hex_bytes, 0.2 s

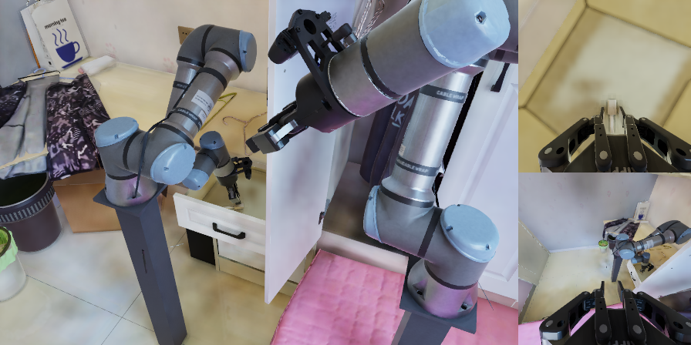R 3 346 483, -59 71 39, 55 0 84, 30. L -82 1081 1122, 23 96 13, 14 10 -99, 34. Camera 974, 0 65 76, 100 0 0

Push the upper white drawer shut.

800800800800800800A818277F076D8008008009D9
